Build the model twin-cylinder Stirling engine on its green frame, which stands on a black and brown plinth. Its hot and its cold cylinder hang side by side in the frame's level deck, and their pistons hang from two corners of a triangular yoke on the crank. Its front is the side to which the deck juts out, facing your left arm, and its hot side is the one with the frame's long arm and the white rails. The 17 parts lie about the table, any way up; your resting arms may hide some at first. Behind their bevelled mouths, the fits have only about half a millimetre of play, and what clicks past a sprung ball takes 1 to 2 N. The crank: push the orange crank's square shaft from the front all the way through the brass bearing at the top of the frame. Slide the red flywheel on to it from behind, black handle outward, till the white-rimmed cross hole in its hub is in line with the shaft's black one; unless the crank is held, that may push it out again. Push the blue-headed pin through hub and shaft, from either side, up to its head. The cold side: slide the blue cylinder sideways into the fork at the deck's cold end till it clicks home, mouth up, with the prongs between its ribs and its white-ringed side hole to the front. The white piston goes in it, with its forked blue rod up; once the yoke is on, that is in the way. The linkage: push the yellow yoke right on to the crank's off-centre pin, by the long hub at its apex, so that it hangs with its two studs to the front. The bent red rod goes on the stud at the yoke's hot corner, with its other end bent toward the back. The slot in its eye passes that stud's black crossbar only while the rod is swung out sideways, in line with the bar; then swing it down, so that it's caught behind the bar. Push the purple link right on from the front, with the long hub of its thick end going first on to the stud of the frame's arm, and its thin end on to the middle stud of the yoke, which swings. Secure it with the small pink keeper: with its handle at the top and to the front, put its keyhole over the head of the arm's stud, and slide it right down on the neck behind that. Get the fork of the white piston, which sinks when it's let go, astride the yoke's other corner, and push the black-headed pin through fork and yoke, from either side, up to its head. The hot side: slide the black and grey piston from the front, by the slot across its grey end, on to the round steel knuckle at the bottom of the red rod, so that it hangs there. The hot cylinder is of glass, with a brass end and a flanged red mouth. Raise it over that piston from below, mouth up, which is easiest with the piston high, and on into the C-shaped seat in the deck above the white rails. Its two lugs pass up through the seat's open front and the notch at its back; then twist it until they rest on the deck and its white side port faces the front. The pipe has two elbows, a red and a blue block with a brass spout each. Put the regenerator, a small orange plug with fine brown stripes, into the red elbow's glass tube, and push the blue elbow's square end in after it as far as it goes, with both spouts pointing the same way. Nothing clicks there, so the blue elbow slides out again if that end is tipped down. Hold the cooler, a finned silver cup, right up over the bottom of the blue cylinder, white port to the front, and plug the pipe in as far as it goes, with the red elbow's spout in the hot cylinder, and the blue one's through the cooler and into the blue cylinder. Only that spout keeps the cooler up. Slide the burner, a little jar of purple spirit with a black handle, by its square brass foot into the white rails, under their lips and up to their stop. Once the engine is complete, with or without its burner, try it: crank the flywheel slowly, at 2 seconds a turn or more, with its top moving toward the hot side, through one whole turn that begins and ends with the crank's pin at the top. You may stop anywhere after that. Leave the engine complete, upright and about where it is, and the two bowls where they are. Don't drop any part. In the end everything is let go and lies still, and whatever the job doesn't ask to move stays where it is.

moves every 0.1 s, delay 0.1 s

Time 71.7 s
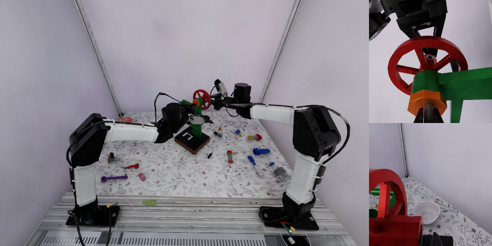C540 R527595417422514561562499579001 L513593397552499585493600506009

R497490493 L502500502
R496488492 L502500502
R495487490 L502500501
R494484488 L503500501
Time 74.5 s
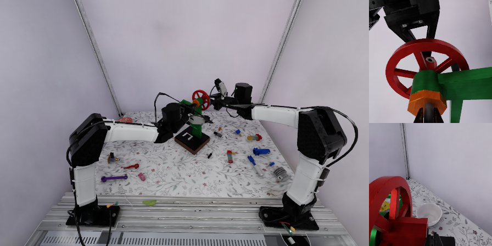C540 R527593413423513562562499578002 L513594397552499585493600506009

R547518486485524502500 L503499501
R552515489484529501505 L502499501
R556518492483532501500 L502500501
R558525493481534500505 L503500501
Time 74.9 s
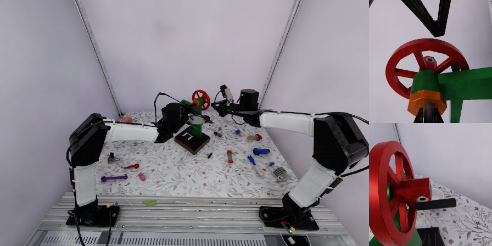C540 R534598404428520567569511571006 L513594397552499585493600506009

R559531492480534499500 L503499501
R559534491479534499500 L503499501
R559534489479534498500 L502499501
R559534487479534498500 L502499501
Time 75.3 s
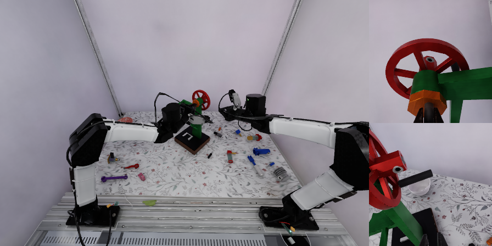C540 R544604399442531576582524553010 L513594397552499585493600506009

R559535486478534498500 L502499501
R560536484478534497506 L502499501
R560537482478534497506 L503500501
R561539479478534496507 L502499501
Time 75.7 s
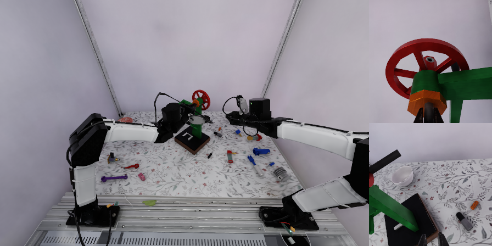C540 R554610394458544579590533529013 L513594397552499585493600506009

R562539478478534495500 L502499501
R563538476478534495500 L502499501
R564538475478534495500 L502499501
R564538473478533494500 L503499501
